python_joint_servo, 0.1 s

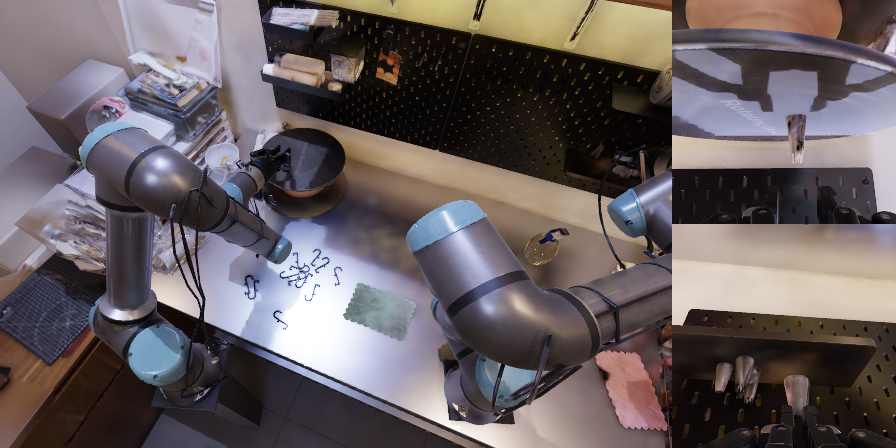R joints 23 -109 117 -131 -54 -41, 448 -666 406, 72 -17 -67, 24 97 0, 10. L joints 59 -60 128 -231 -78 -4, 641 191 199, 90 -31 -29, 33 94 0, 31. Camera -192 -24 1038, 56 3 -83, 6 -100 0
right.servo_j([0.405, -1.901, 2.033, -2.294, -0.934, -0.722])
right.gripper.move(0.010)
left.servo_j([1.025, -1.039, 2.237, -4.032, -1.369, -0.065])
left.gripper.move(0.031)

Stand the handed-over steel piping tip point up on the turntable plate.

right.servo_j([0.409, -1.895, 2.035, -2.305, -0.937, -0.718])
right.gripper.move(0.000)
left.gripper.move(0.030)
